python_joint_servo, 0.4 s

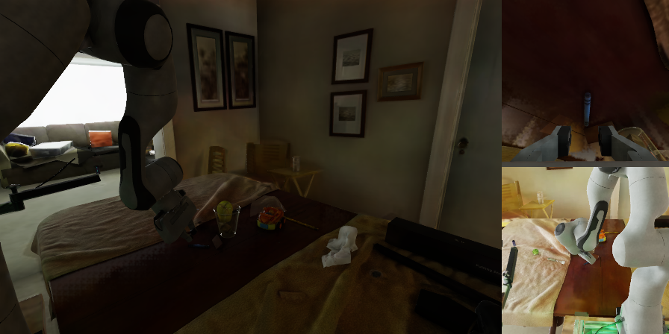R joints 13 39 21 -126 -84 133 18, 441 239 49, 39 -42 -82, 74 68 0, 28. Camera 117 -427 480, 64 72 -27, 75 -66 0
arm.servo_j([0.226, 0.682, 0.371, -2.193, -1.469, 2.316, 0.315])
arm.gripper.move(0.028)

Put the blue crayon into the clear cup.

arm.servo_j([0.239, 0.759, 0.358, -2.141, -1.495, 2.308, 0.345])
